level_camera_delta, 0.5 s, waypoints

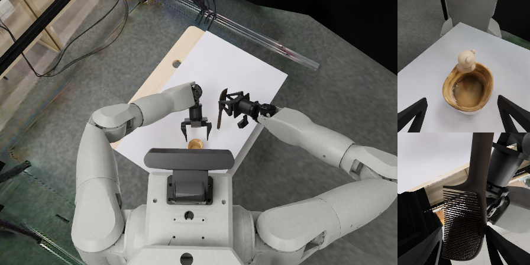R 110 1216 566, -73 47 51, -67 -34 -65, 54. L -7 1362 443, 5 57 -82, -100 2 -5, 90. Camera 1445, 0 94 33, 100 0 0

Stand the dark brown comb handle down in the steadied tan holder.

R483466460519487507488 L483512501487477499500
